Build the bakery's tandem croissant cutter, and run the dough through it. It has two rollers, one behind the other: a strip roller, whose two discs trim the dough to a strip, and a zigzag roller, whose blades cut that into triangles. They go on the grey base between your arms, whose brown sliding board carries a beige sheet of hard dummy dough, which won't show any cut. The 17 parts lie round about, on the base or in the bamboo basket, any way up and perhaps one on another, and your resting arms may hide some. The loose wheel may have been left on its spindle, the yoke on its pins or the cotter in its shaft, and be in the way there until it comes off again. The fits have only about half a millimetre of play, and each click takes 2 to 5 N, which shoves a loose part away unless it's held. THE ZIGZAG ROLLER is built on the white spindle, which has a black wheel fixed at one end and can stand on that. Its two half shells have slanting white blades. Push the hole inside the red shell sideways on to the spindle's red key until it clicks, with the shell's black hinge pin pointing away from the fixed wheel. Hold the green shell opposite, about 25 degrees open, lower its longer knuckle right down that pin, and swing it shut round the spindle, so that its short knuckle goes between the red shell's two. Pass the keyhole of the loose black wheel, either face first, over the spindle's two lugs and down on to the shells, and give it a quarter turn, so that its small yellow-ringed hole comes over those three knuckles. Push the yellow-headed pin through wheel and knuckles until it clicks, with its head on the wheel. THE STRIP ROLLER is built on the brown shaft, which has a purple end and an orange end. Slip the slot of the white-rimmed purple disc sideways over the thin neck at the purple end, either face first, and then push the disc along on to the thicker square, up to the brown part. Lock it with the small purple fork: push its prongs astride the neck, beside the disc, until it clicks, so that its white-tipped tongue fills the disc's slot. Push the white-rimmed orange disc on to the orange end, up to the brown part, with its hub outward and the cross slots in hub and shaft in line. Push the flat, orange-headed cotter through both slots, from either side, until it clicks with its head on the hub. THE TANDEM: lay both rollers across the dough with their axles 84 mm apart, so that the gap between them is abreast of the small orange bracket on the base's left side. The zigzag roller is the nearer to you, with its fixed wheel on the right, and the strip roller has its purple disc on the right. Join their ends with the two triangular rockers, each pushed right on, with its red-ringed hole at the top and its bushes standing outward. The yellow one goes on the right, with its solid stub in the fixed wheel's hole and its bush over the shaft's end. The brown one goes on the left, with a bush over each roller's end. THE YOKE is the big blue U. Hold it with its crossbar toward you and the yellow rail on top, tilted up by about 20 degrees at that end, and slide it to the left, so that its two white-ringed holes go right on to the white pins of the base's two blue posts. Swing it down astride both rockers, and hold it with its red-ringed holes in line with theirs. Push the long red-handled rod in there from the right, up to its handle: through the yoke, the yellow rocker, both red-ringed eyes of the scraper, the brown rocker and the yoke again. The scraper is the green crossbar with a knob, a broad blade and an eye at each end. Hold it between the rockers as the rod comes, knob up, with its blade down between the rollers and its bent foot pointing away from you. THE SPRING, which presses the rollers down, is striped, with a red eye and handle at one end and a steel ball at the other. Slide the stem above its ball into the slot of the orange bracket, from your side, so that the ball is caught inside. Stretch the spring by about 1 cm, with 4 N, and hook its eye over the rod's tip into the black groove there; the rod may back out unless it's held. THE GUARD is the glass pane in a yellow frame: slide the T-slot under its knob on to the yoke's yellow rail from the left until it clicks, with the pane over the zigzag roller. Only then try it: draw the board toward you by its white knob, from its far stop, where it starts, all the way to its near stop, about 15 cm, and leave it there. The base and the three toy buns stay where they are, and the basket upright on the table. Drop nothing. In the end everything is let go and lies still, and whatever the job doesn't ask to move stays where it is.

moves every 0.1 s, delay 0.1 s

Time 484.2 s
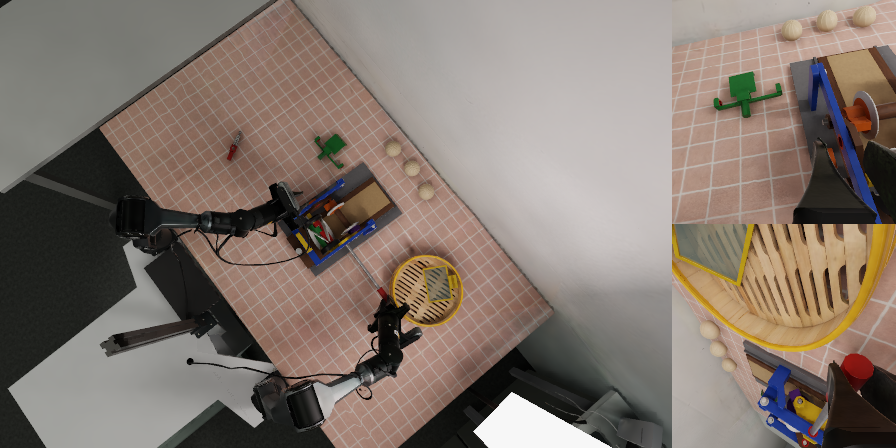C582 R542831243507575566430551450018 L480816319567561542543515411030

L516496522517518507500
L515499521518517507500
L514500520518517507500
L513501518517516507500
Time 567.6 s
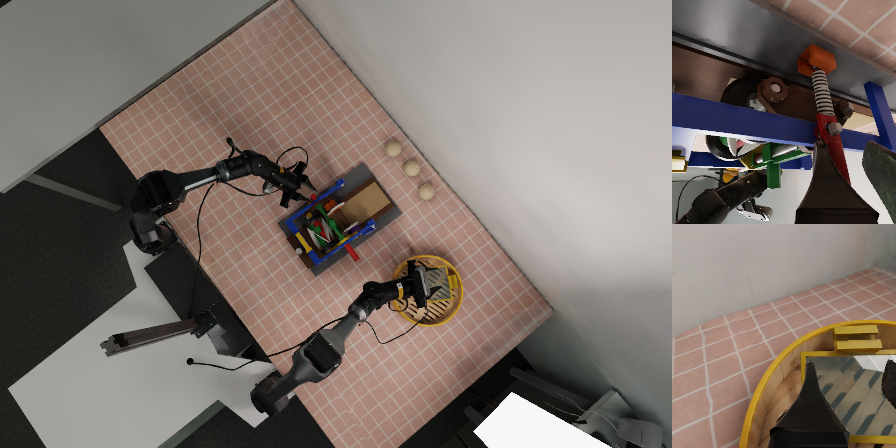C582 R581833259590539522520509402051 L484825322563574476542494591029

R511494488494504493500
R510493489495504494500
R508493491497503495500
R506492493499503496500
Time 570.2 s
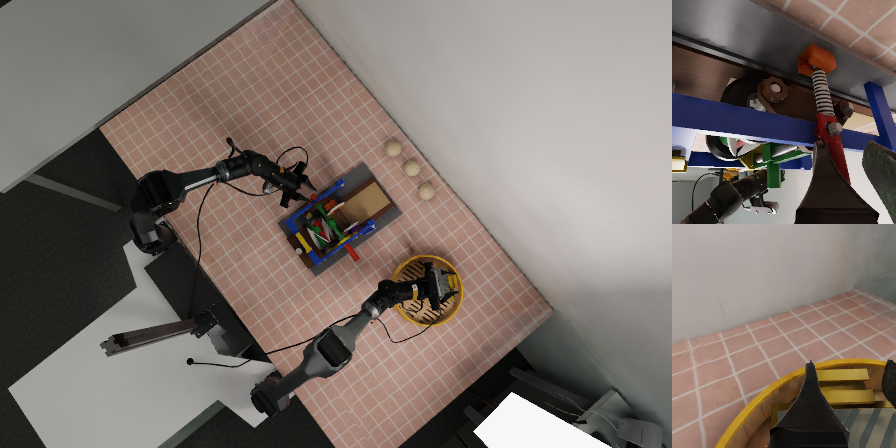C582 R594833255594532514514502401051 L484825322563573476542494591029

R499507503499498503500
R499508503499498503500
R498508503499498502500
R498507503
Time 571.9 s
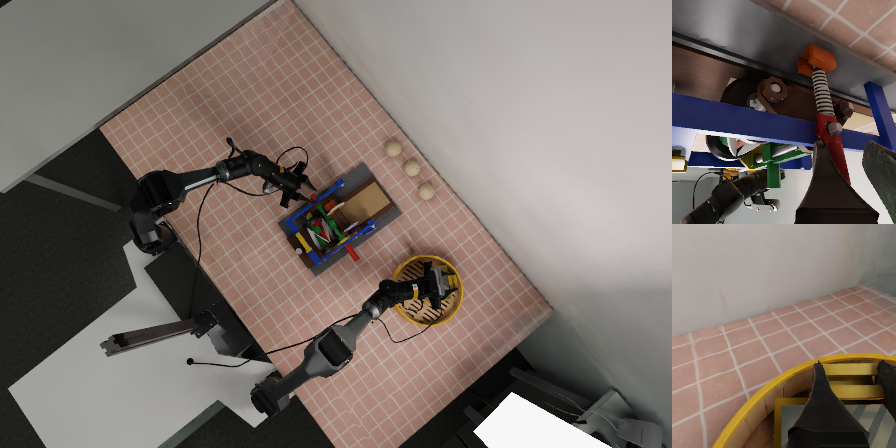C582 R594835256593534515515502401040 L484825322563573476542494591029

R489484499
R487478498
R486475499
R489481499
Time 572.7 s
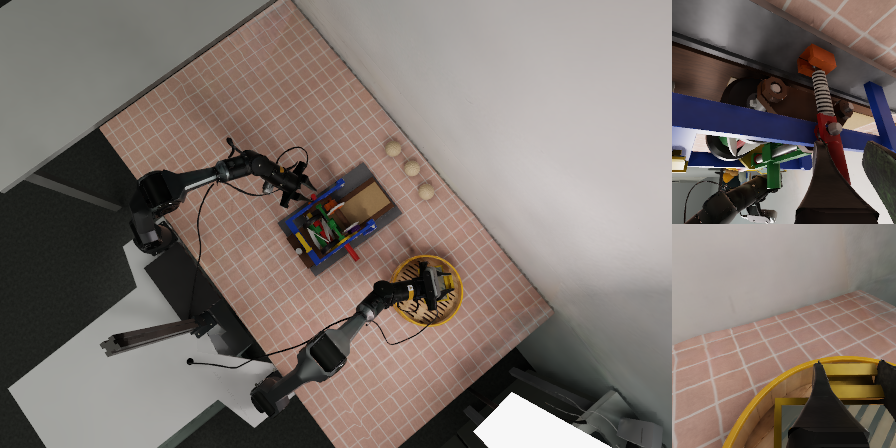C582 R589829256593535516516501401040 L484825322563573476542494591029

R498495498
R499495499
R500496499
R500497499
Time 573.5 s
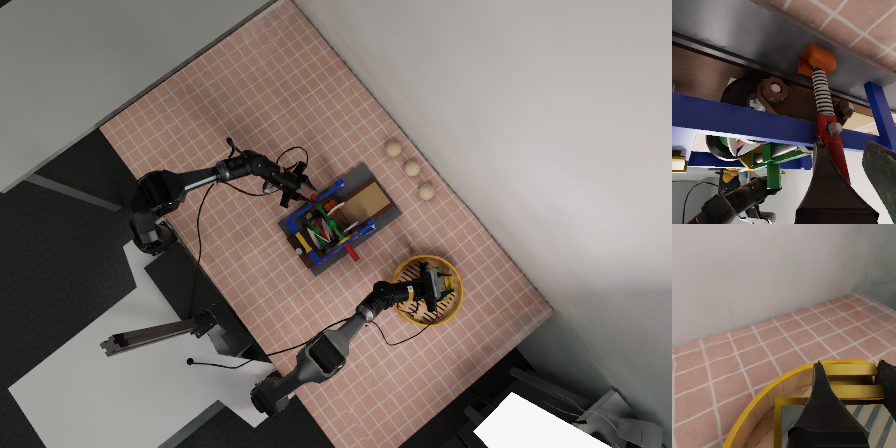C582 R589827255593534515515502401040 L484825322563573476542494591029

hold
R496496506502498502490 L492492503
R492492511504496503490 L484483506
R485488520507492506490 L478473501504504499500
R479487526509489508490 L475467495508508498500
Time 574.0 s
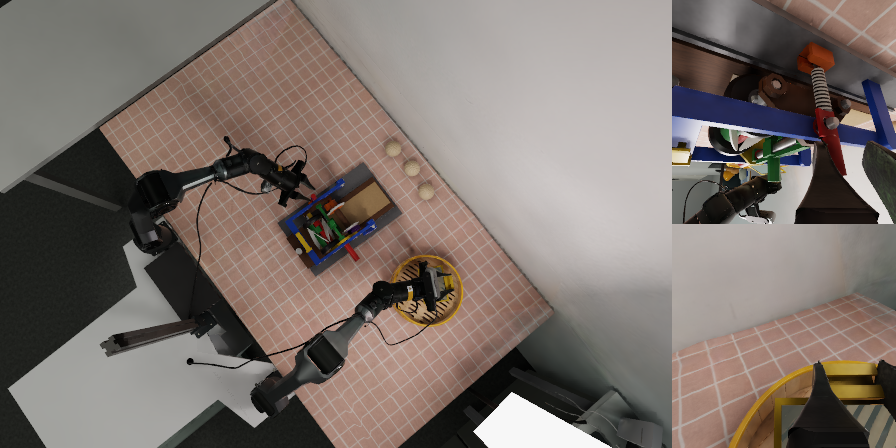C582 R588825256592535516516504401040 L482822322564573475542494591029

R473488530510488510490 L477469487512514497500
R470489530510487511490 L479472481515517496500
R468491530510487512490 L480474479518519496500
R467492529509487512490 L481475478519520495500
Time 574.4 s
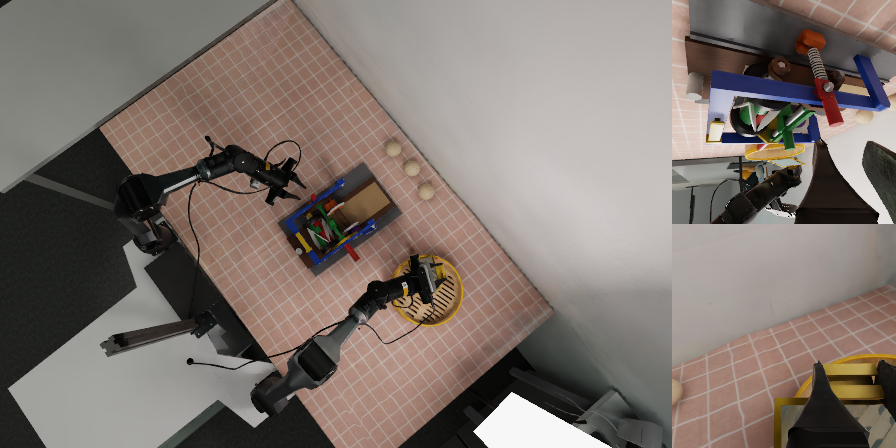C582 R580819265586540531527515405040 L476811320564573476552482584029

R465494527509487512490 L481477479519520495500
R463495526508486512490 L481478481519520495500
R461496525508486512490 L480479483519519495500
R460496525508486513490 L480480484520519495500
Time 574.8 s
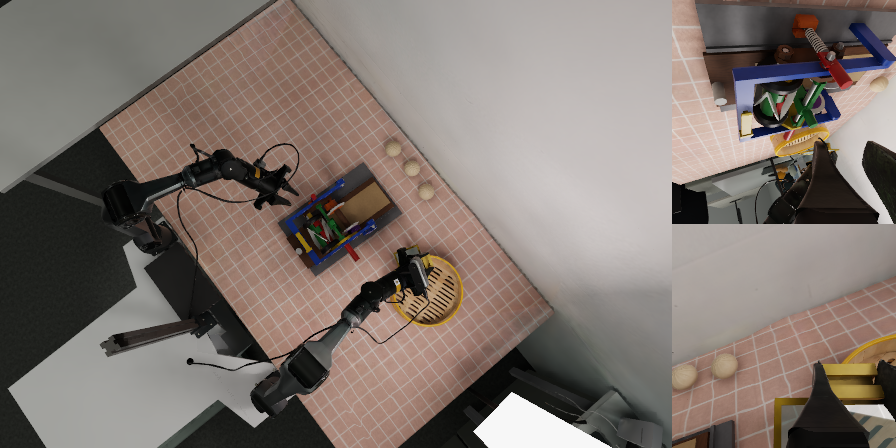C582 R570816272576546545537527411040 L471802314564573477565463566029

R458497524508486514490 L480481486520518495500
R457498523507486514490 L481482488521518495500
R456498521507486513490 L481484490521517494500
R455498520506486513490 L481485491521517494500
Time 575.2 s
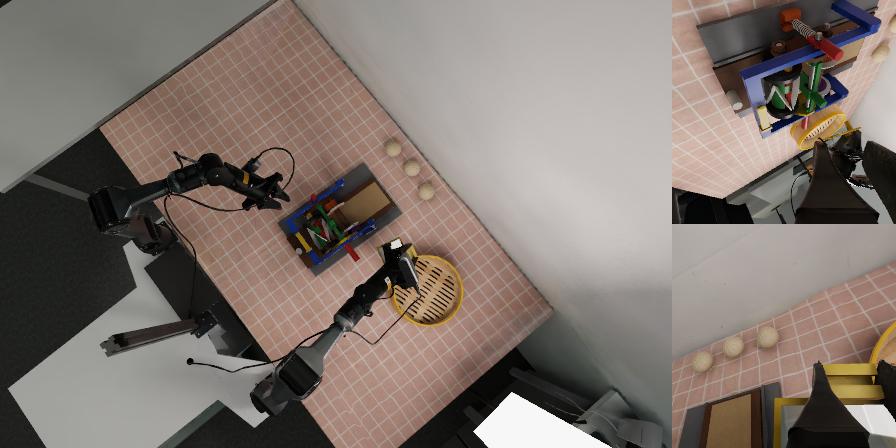C582 R557814279563551558543540419040 L466795310565573479573448544029

R453497519506486514490 L482486492521517494500
R452498517506486515490 L483486493522517494500
R450498515505485514490 L484487494522517494500
R450499513504485513490 L484489495523516495500
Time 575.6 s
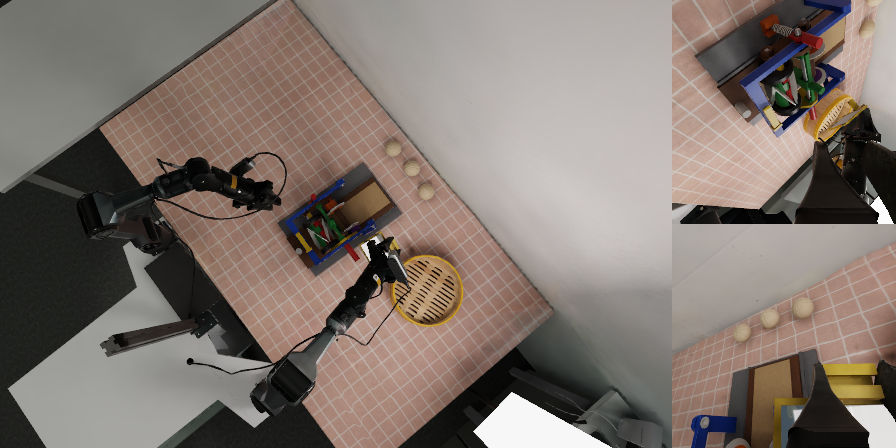C582 R544813284548553569547551428040 L461789308567572483574435518029

R450498512504485513490 L485490496523516495500
R449497510505485514490 L486491496523516495500
R464498507504490511490 L491495498516511496500
R463498506503490511490 L492496498516510496500
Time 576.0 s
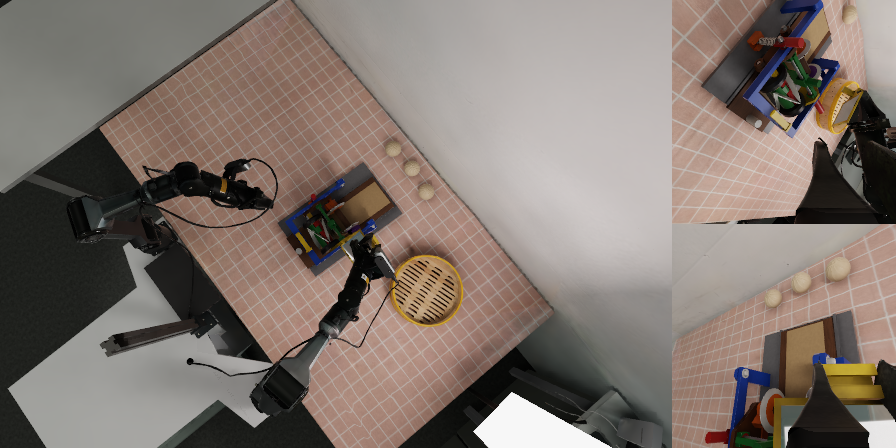C582 R529812287531555577550560437040 L457785307569571487571430491029

R459497506504489511490 L492495498518511495500
R466498505503490510490 L494495499516509495500
R462497504503489511490 L495495499517510494500
R458495503504488512490 L495495499519511494500
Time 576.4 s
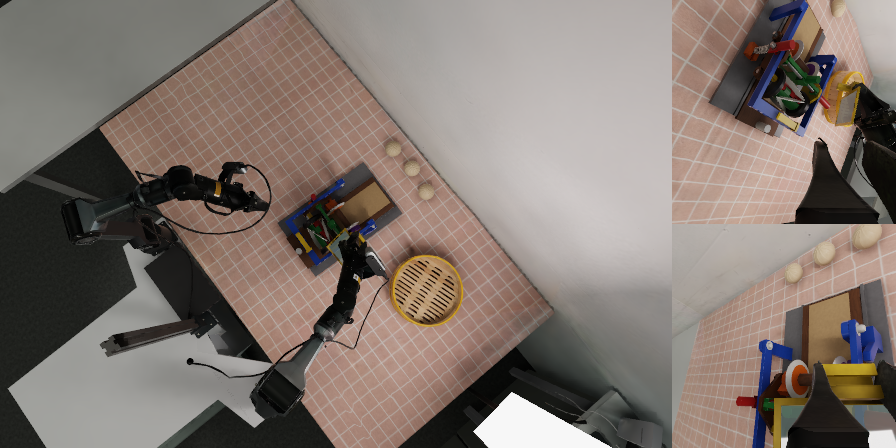C582 R519811288519555581549566443040 L455784305570571489566430473029

R466496502503491510490 L496496499516509495500
R463494501503490511490 L496496498517509495500
R458493501504489512490 L496497497519511495500
R465494501503490510490 L497497498516509496500
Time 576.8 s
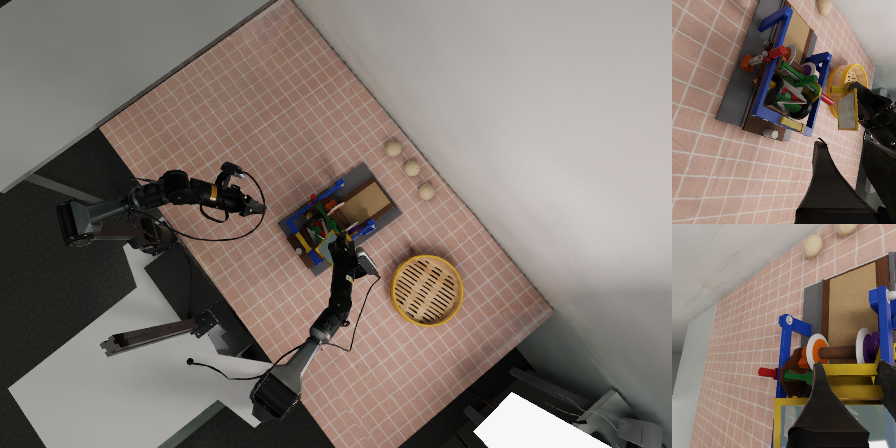C582 R510809288507554584548572449040 L453783304572569492560433456029

R462493500503489511490 L497498496517510495500
R459491498504488512490 L497499494519511495500
R466493498503491511490 L497499495515509495500
R463491496503490511490 L497499493516510495500
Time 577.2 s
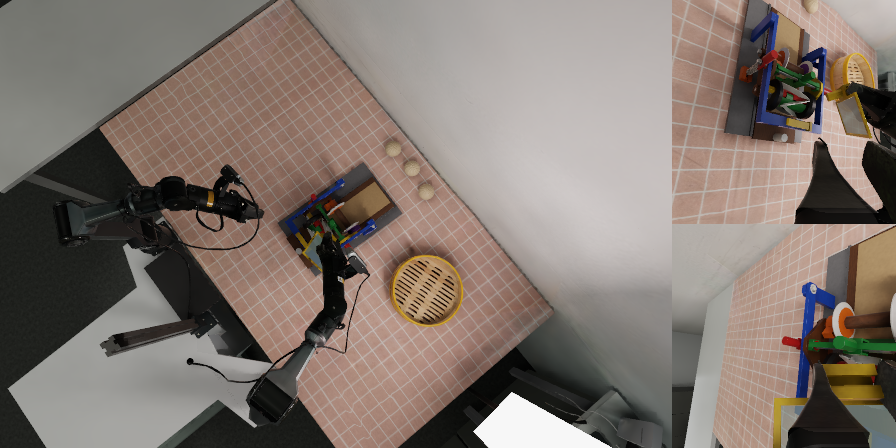C582 R499807287494552585545578456040 L452783302573568495552440439029

R459489495504489512490 L497500490518512495500
R465490496503490511490 L498500492515510495500
R463488495503489512490 L497500490516511495500
R459486493504488513490 L496501486518512494500
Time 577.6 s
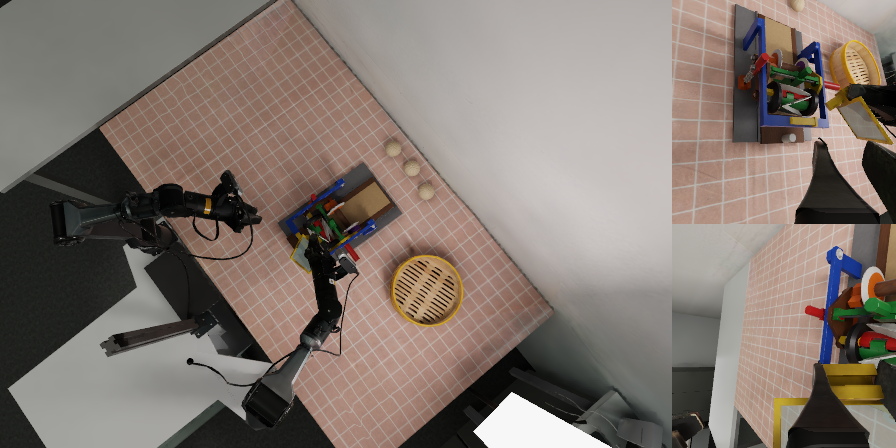C582 R489805286482548586542583462040 L451784299574567496542448426029

R466489493503490511490 L497500488515510495500
R463487492504490511490 L497501486515511494500
R461485490504489512490 L496502482516514494500
R467487491503490510490 L496501484513511494500
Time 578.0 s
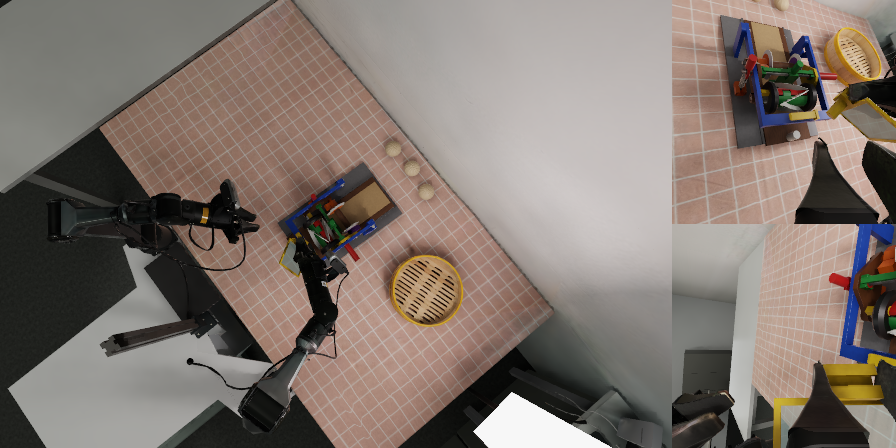C582 R479801284470544585537587468040 L449786294576565495531458415029

R465484490504489511490 L495501482514512494500
R465483488504489511490 L494501480514513493500
R468485489503490511490 L495500481513512494500
R471486490503490510490 L494500481512512493500
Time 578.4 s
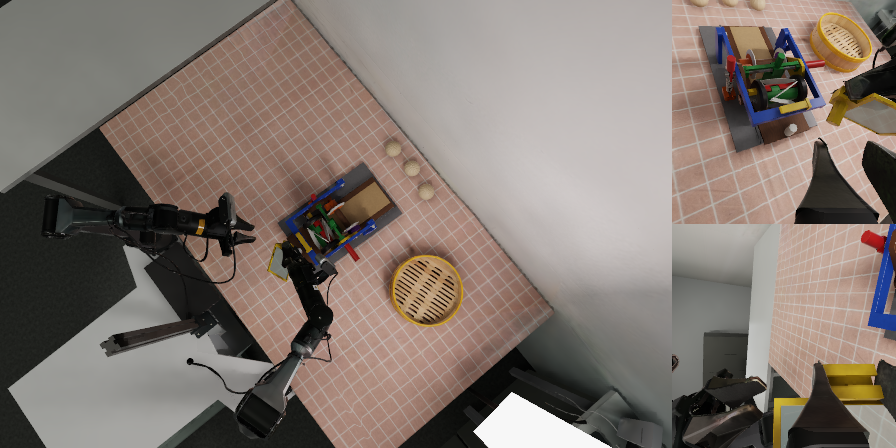C582 R470797281459538583533591474040 L447787287577563493517469407029

R476487491503492509490 L494500482510511493500
R478488491502492508490 L494500483509510493500
R481489492502493507490 L495499485508509494500
R485491494502495506490 L497498490506507495500
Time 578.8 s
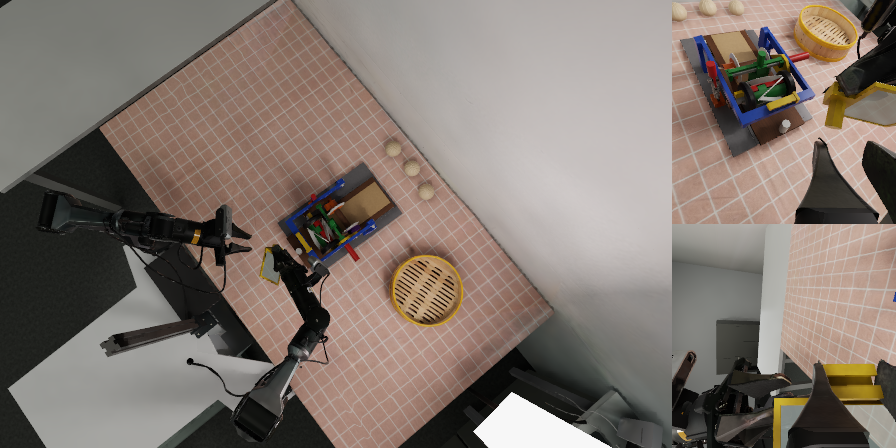C582 R464794278452534581529593478040 L445789281579561490505477403029

R487493495502495506490 L498497492505506495500
R488493495501495506490 L498497492504505495500
R487492495502495505490 L497498491504506495500
R487492495502495505490 L497498491505506495500
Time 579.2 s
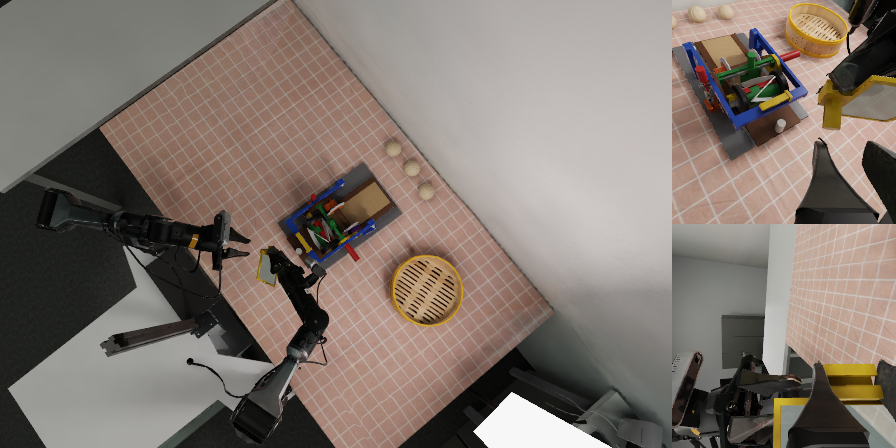C582 R461793277449532580527594480040 L444789278579560487499481402029

R487492495502495505490 L497498491505506495500
R489493495501496505490 L498497493504505496500
R491494496501496505490 L499496496503503496500
R493495497501497504490 L500496498502502496500
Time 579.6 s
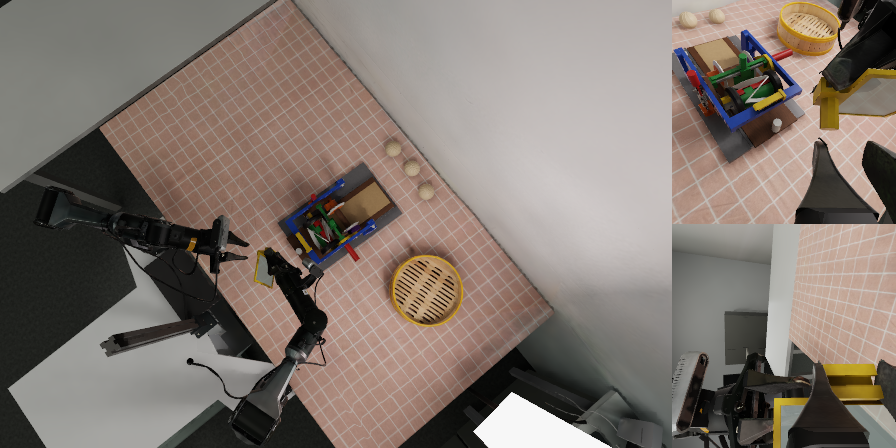C582 R460792276447530579526595481040 L443790276579559486494484401029

R493496498501497504490 L500497498501502496500
R494496498501497504490 L500497499501501497500
R494496498501497504490 L500496499501501497500
R495497498501498503490 L500497499
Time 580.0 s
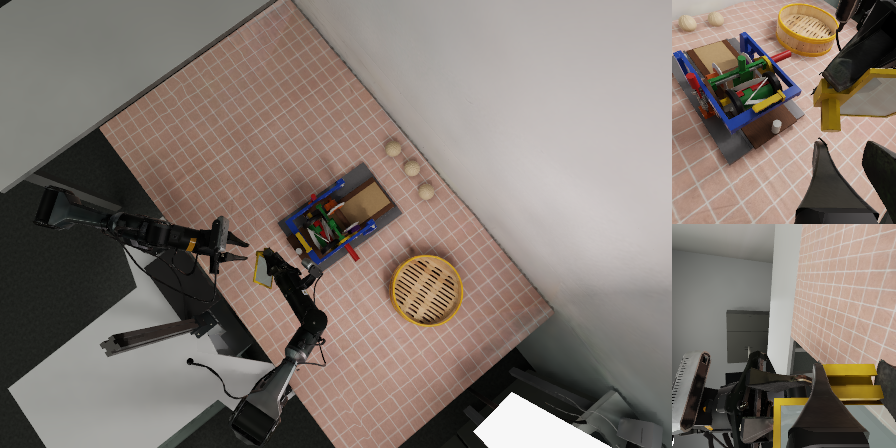C582 R459791276446529579525595482040 L443789276580559486493486401029

R497499499 L500498499
hold
hold
hold
